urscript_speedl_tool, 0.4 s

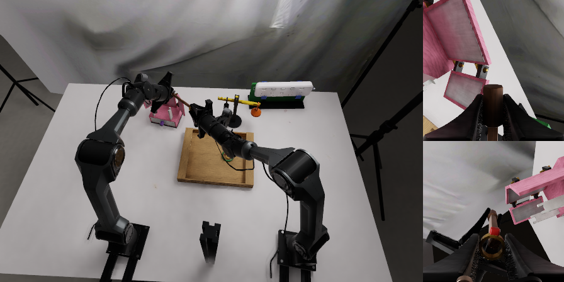R -66 713 559, -61 11 78, -21 93 -30, 23. L -162 720 646, 29 71 64, 47 -69 56, 17. Camera 930, 0 86 51, 100 0 0

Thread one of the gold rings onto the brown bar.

speedl(in_tool([0.002, 0.000, 0.005, 0.00, 0.00, 0.00]), a=5) # right
rq_move(255) # right
speedl(in_tool([0.000, 0.000, 0.000, 0.00, 0.00, 0.00]), a=5) # left
rq_move(255) # left
